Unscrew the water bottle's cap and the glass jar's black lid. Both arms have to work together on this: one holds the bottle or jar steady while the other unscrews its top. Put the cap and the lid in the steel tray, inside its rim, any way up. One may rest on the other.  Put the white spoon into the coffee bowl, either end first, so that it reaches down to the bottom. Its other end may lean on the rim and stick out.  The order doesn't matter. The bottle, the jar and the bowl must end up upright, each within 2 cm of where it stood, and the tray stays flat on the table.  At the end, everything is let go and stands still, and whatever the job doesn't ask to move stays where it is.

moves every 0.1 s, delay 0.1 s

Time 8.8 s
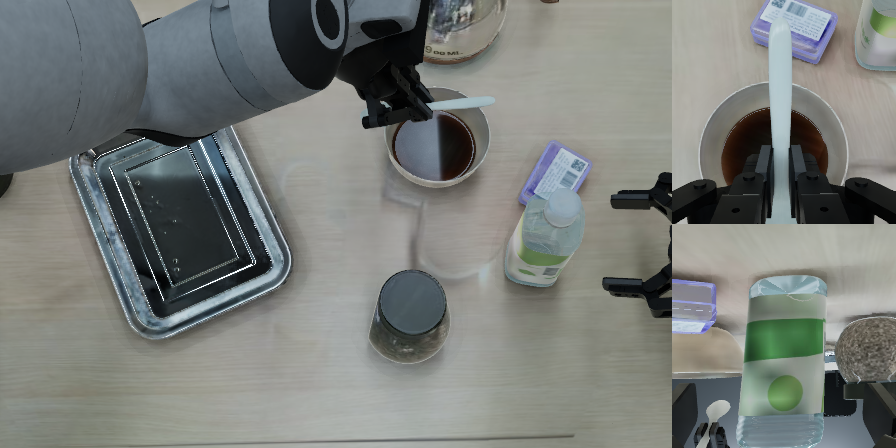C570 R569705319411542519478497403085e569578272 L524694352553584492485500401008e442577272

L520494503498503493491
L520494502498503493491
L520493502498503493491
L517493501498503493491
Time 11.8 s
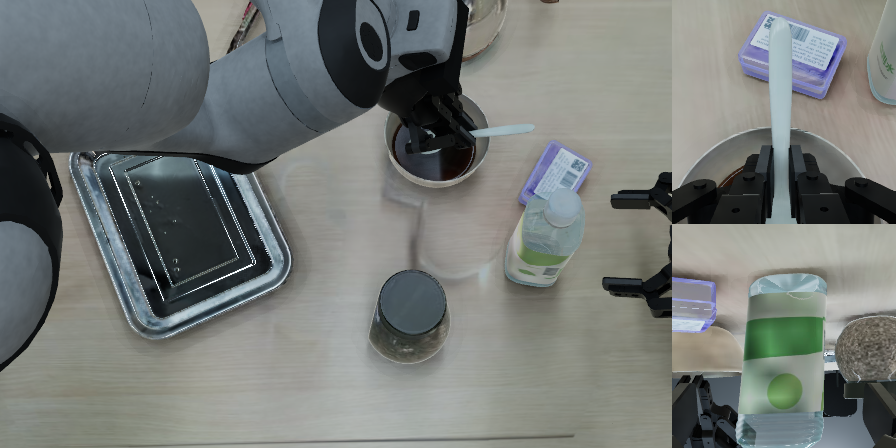C570 R569704318411542519478497403085e569578272 L537708350560579486481497402008e445589283

L502513504503499501491
L502512504503499501491
L502509504503499501491
L503506504503499501491
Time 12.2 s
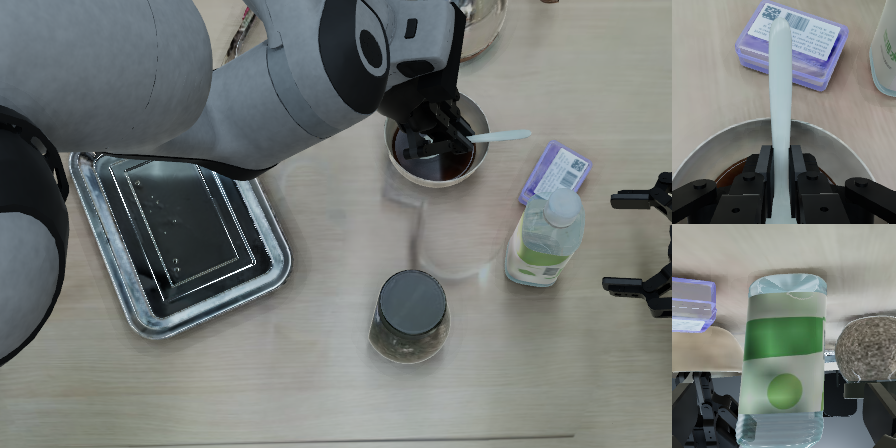C570 R569704318411542519478497403085e569578272 L536711350560579486481497402008e445590284

L503504505503498501491
L503503505503498501491
L503503504503498501491
L503503504503499501491
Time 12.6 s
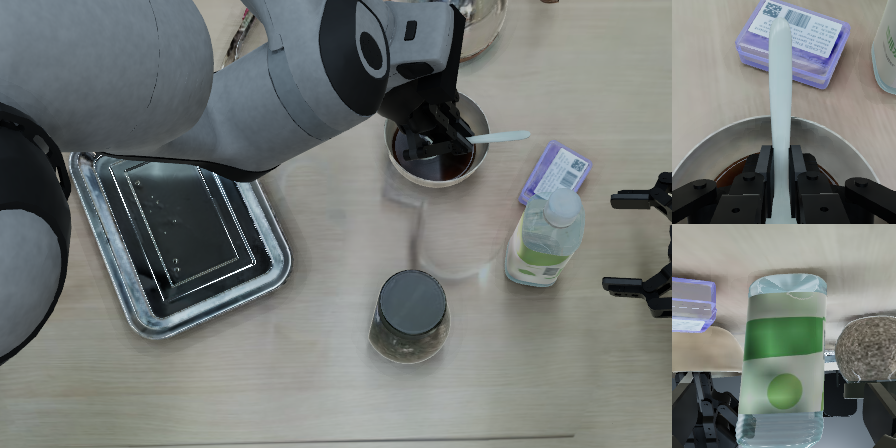C570 R569704318411542519478497403085e569578272 L536711350560579487481498402008e445591285

L502503503
L501502502
L499501502
L498501501
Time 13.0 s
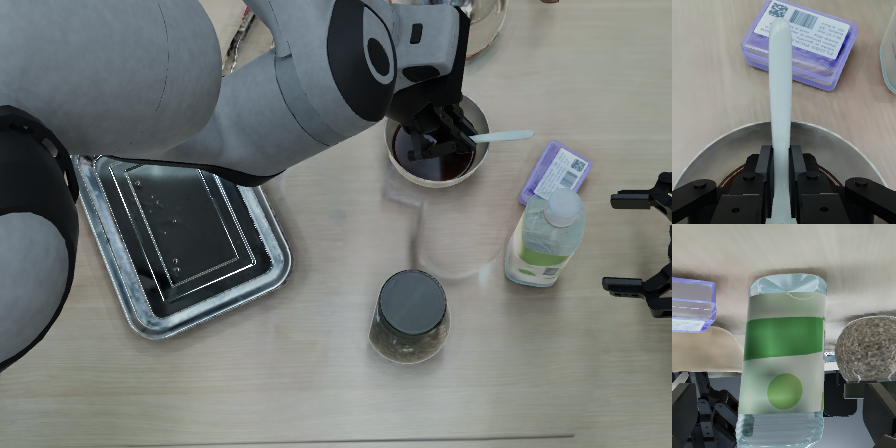C570 R569704318411542519478497403085e569578272 L537712351559580489482500402008e446591285

L498500501
hold
hold
hold
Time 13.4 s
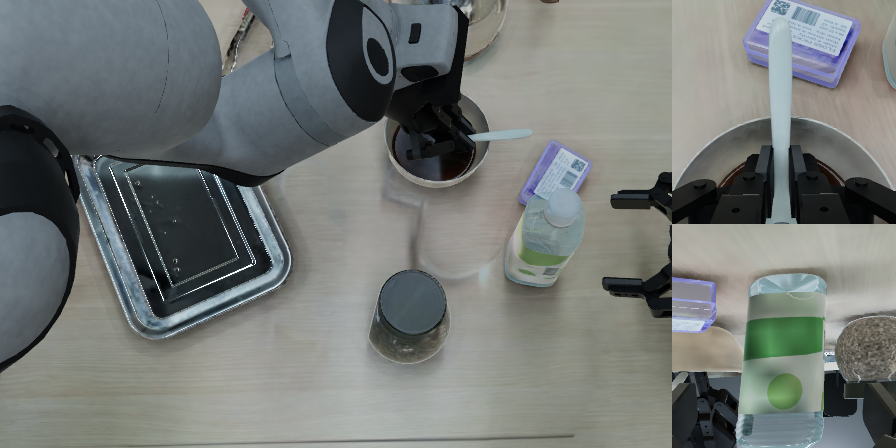C570 R569704318411542519478497403085e569578272 L537712351559580489482500402008e446591285

hold
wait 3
R492504502 L499499500499500500521
R484509503 L499499500499500500521
R479512504 L493486500499500500521
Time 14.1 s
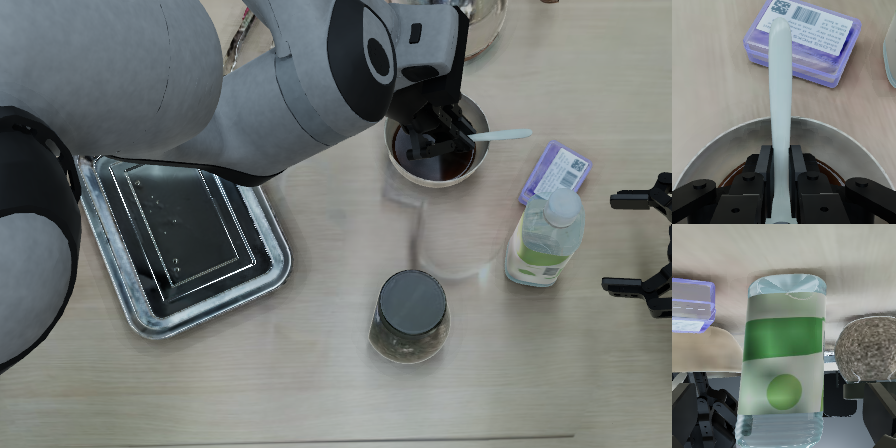C570 R568705318411542519478496403085e569578272 L537712351559580489482500402010e446591285

R477513506 L487472501499500500519
R480512506 L483463500499500500510
R481512507 L485453496500505505500
R481513507 L487449489501510510500
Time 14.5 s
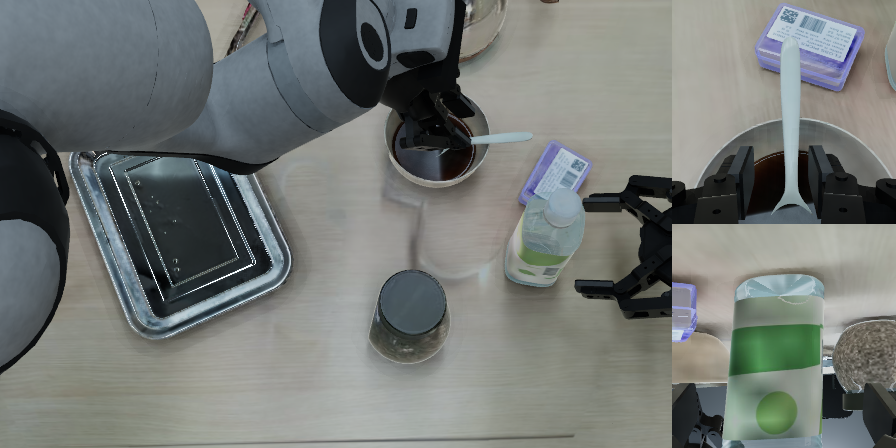C570 R562707319411543517479495402085e567578273 L536708353560580490482501402030e446589283

R481512507 L493449482502514516500
R482511507 L498450480504515519500
R483510507 L504454478505516520500
R484510507 L505460477506516520500
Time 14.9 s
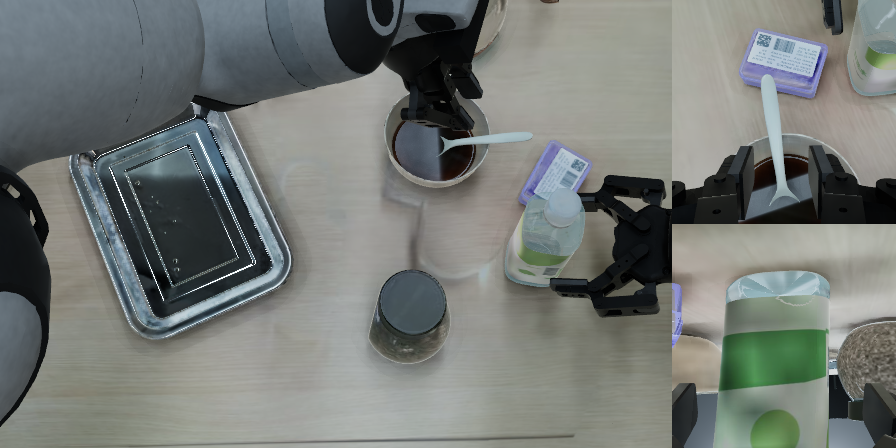C570 R556709320411543517479495402085e565578273 L536692350548586485468502405030e447581275

R490508506 L507469475507516520500
R494507505 L508476474507515519500
R498506504 L511483471508515519500
R500505504 L513488469509515519500
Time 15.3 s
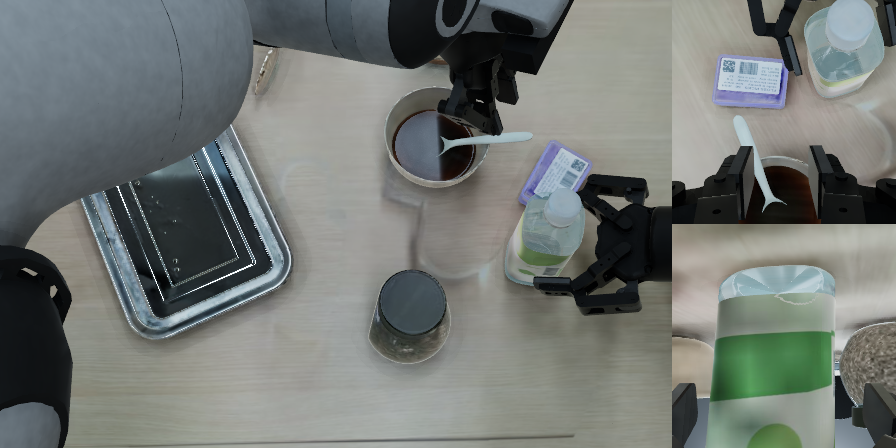C570 R553710320411543517479495402085e564578274 L541682343530594485451502413030e452577268

R500505504 L514491469510514518500
R500505504 L512493472509512516500
R500505502 L508495478508510513500
R500505501 L500496488506505510500
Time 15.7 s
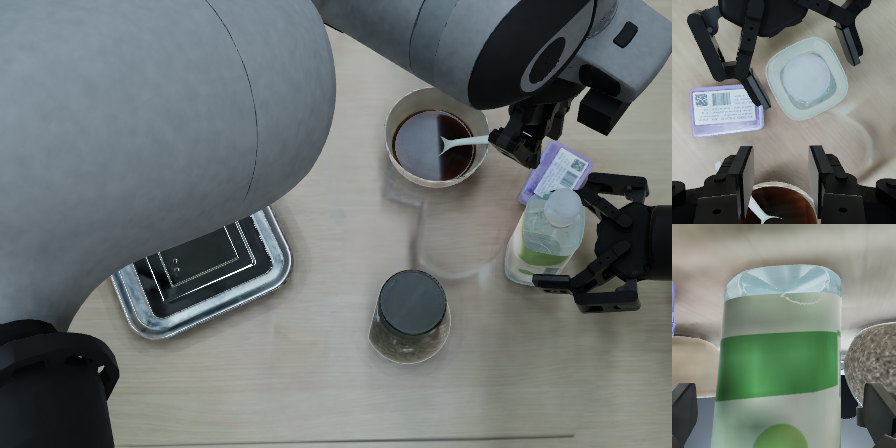C570 R553710321411542518478495403085e564578274 L549679332515598489437501423030e457576263

R500504500 L496497493506504509500
R501503500 L495497495506503508500
L495497495506503508500
L496496494505502507500
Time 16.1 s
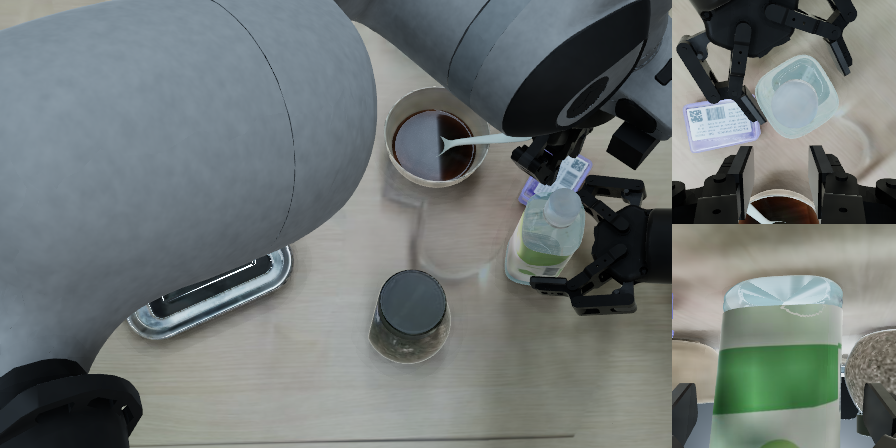C570 R553712321411542519478496403085e564579275 L552678329509599493431501427030e459576261

R501499502 L496496494505502507500
R501498502 L496496495505502507500
R501498502 L496496495505502507500
R501498501 L496496496504502507500
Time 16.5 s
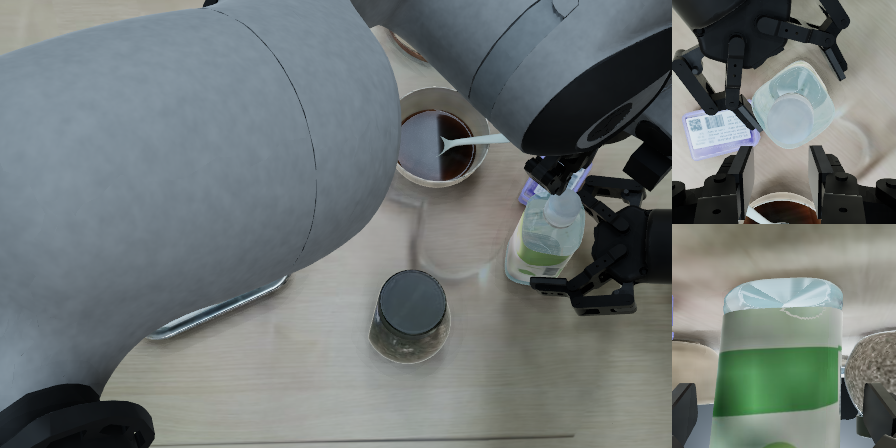C570 R553712321411542519478497403085e564579275 L554678326505600496428501430030e461575260

L494496498504500506500
L492497501503499505500
L491498503503498504500
L490498504502498504500
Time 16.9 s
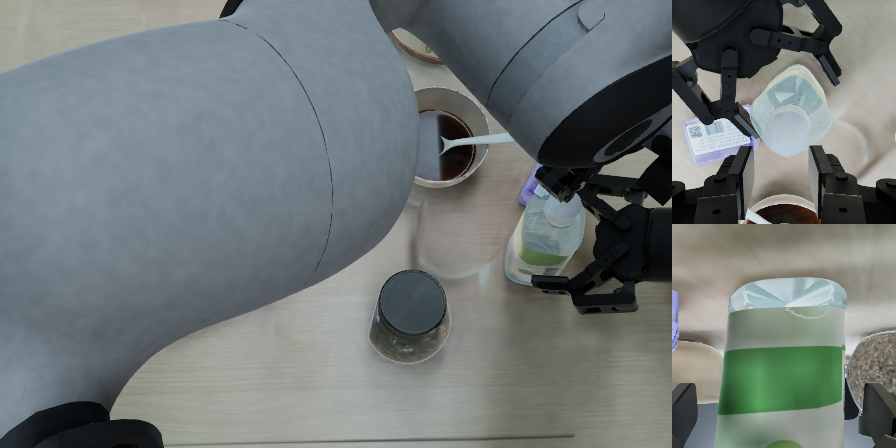C570 R553712321411542519477497403085e564579275 L555677324503600498427501432030e462575259

L490498504502498504500
L490498503502498504500
L492498502502499503500
L495498501
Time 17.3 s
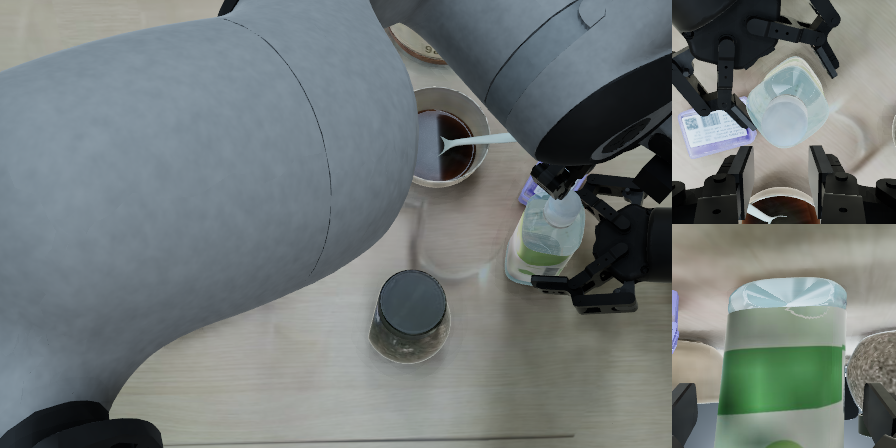C570 R553712321411542519478497403085e564579275 L554677325501600498427500431030e462575259

L497499500
hold
hold
hold
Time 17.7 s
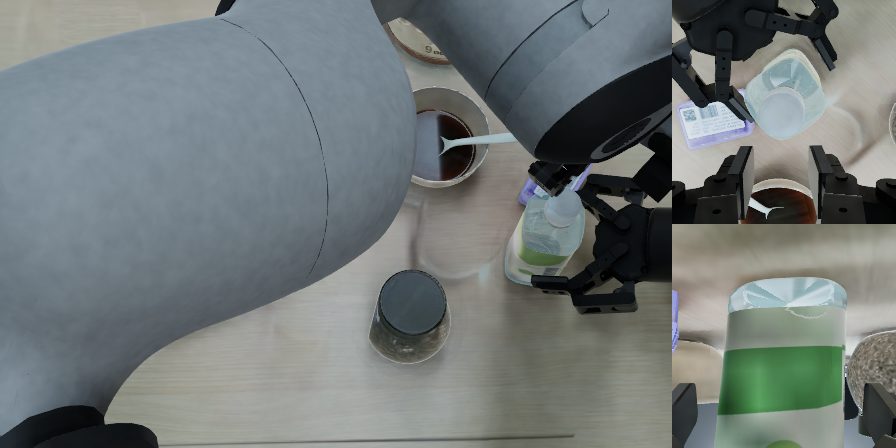C570 R553712321411542519478497403085e564579275 L553677325500600500428499431030e461575259

hold
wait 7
R500500500499500500460 L504508498500500499530
R500500500499500500460 L508517495500500499530
R500500500500500500460 L508516496500500499527
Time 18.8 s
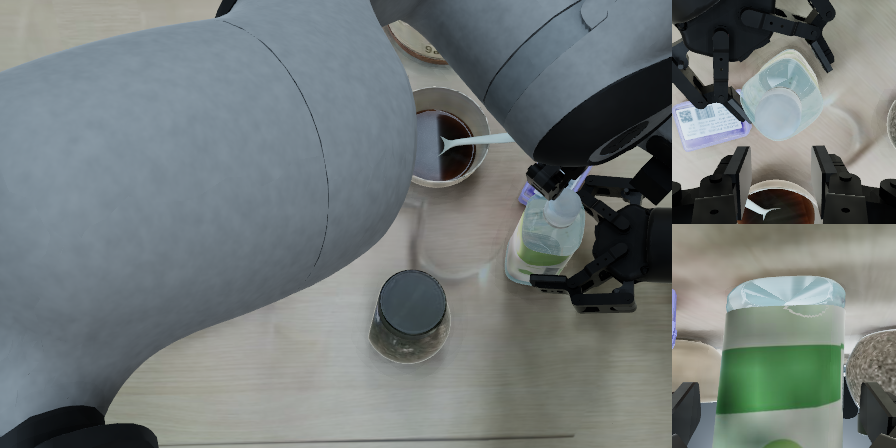C570 R553712321411542519478497403082e564579275 L553677325499600499428499431033e461575259

R501500500500500500460 L512520496501500499518
R501500500500500500460 L514522498501499499510
R501500501500500500460 L515522498
R500500501500500500460 L513519500
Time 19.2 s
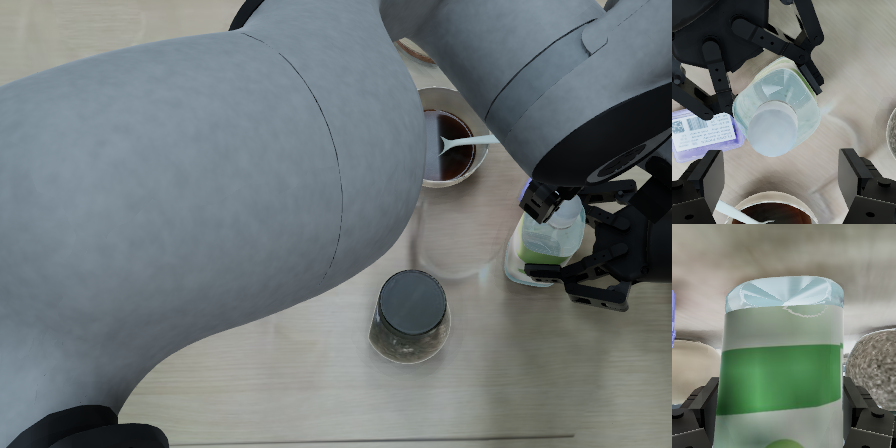C570 R553712321411542519478496403056e564579275 L553682323499600499427498431060e462576259

R500500501500500500460 L510518501
L508516503
L506515503
L506515503
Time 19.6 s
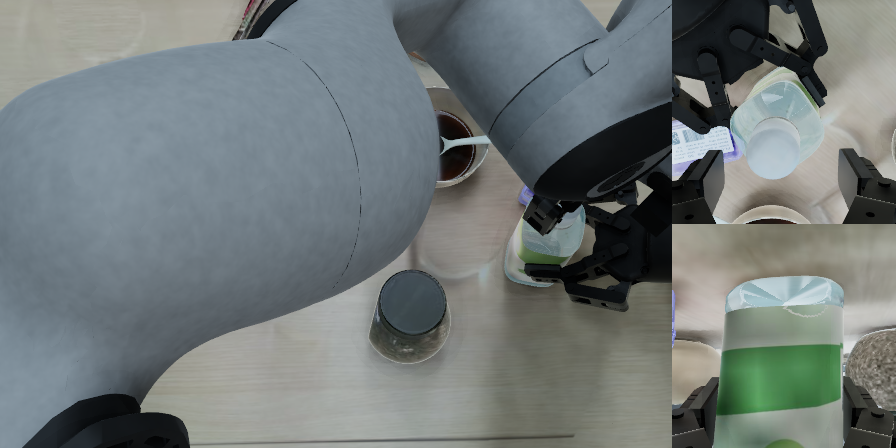C570 R553712321411542519478496403055e564579275 L555685322499600499428498431060e464577260

L505516503
L505515503
L505513504
L506510505
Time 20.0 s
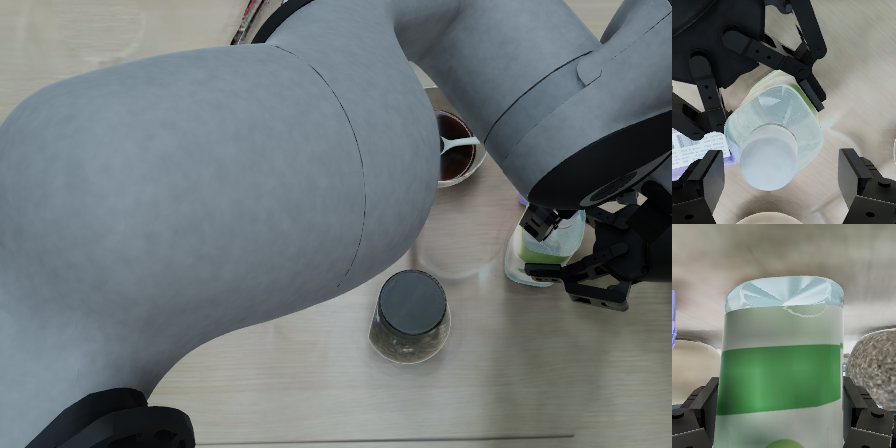C570 R553712321411542519478496403055e564579275 L554688321499600499428498431060e464577261

L506507505
L506506506
L506506506
L506506506
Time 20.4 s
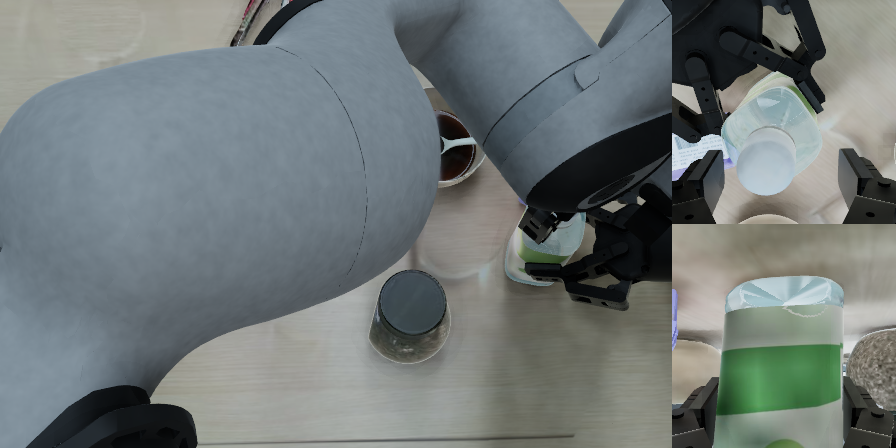C570 R553712321411542519478496403055e564579275 L554689321499600499428498431060e464578261

L505506505
L504505503
L504502502
L503500501
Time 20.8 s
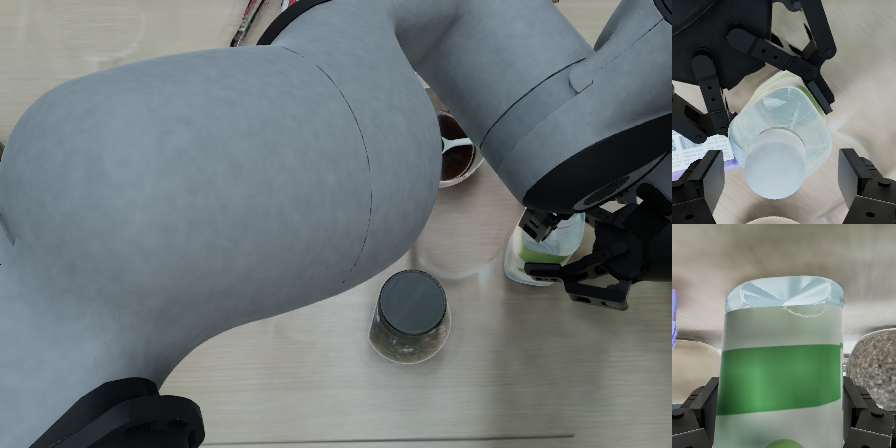C570 R553712321411542519478496403055e564579275 L555690322500600500428500431060e465578262

L503498501
L502498501
hold
hold
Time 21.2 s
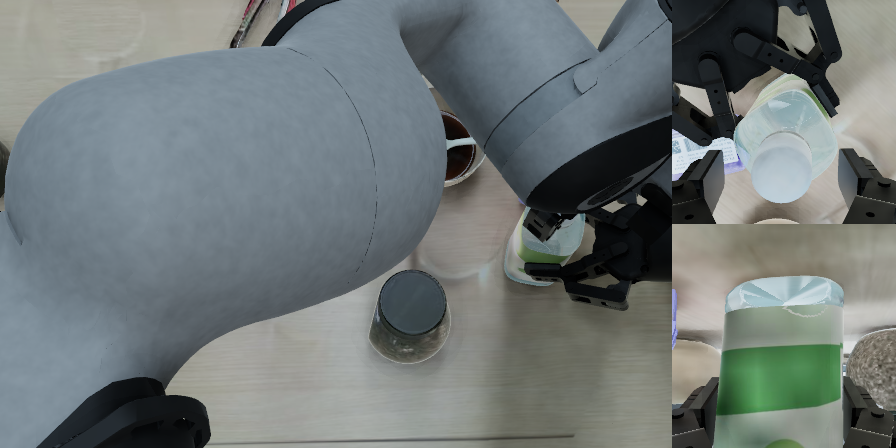C570 R553712321411542519478496403055e564579275 L556690322500600500428500431060e465579262

hold
hold
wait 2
L499499499500500500460
L499498499500500500460
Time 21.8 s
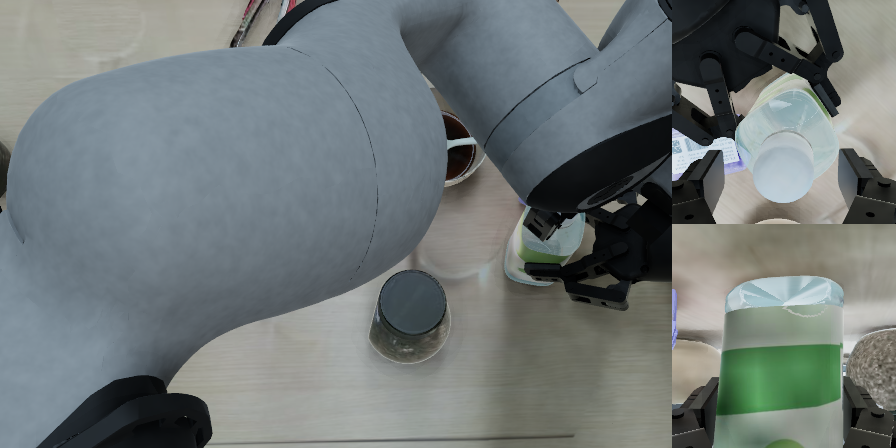C570 R553712321411542519478496403055e564579275 L556690322500600500428500431058e465579262

L499498499500500500460
L499497499500500500460
L499497499500500500462
L499496500500500500469
